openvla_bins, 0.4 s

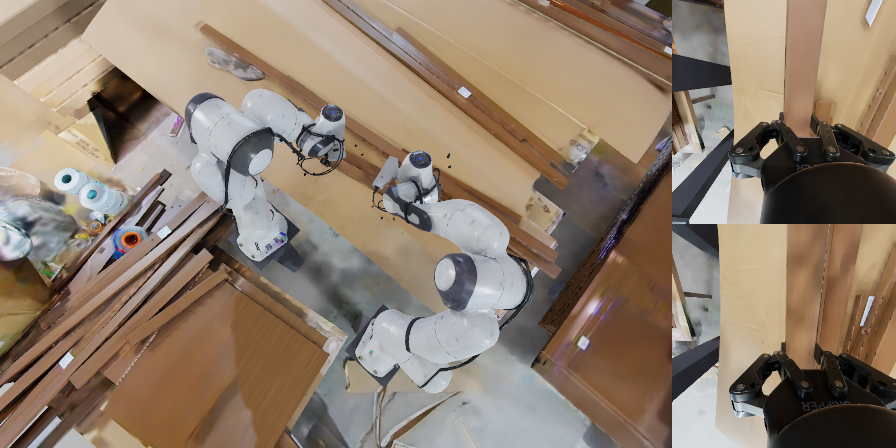R 253 -114 1258, -2 26 97, 52 -82 23, 49. L -19 -277 1296, -3 24 97, 53 -82 21, 49. Camera 1602, 0 -25 -97

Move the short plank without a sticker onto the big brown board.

128 119 94 128 128 128 26 128 119 94 128 128 128 46
